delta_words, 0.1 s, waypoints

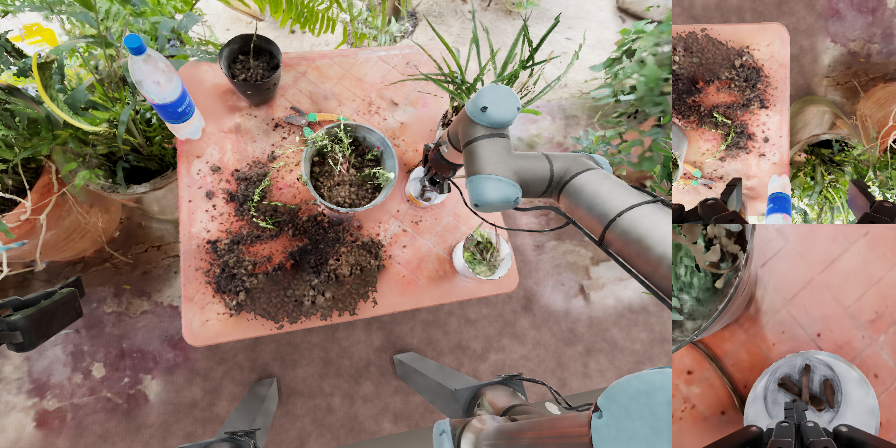R 284 719 305, 0 100 0, 21 0 -98, 3. L -290 360 15, -8 89 44, -99 -2 -14, 87. Camera 773, 8 96 25, 100 -8 0

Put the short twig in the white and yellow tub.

R left 1 down 6 near 1 tipaway 0 open 21
